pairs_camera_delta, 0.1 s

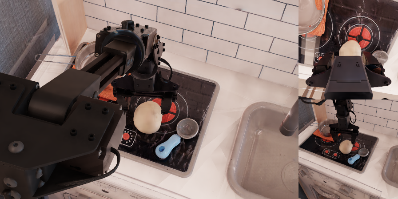R -6 6 647, 2 51 86, 99 8 -7, 55. Camera 606, 0 -54 -84

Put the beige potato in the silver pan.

position x=-1 y=+15 z=+18 rotation rx=-2.0 ry=-0.4 rz=+0.2 grip=+1
